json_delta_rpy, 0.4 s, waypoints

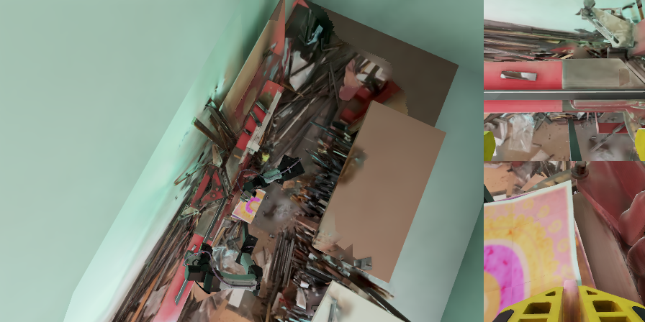R 172 -10 133, 15 80 -59, 98 -17 1, 9. L 277 356 395, 45 0 -89, 2 -100 0, 94. Camera 237 -117 1578, 4 -8 -100, -90 -43 0

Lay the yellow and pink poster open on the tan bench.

{"right": {"position": {"x": -83.9, "y": 2.9, "z": 149.4}, "rotation": {"roll": -0.2, "pitch": 1.0, "yaw": 6.1}, "grip": 0.00}, "left": {"position": {"x": -0.1, "y": 0.0, "z": 0.0}}}
